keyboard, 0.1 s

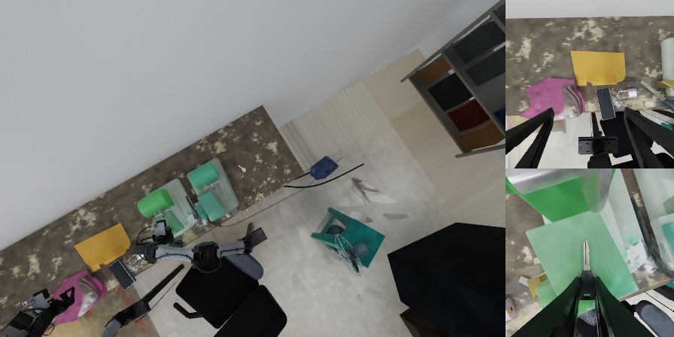R -481 1297 -170, -7 91 41, 98 -2 21, 23. L -885 1104 -440, -22 89 40, 87 -1 49, 98. Camera 1419, 0 99 14, 100 0 0

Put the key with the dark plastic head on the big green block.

R> z23
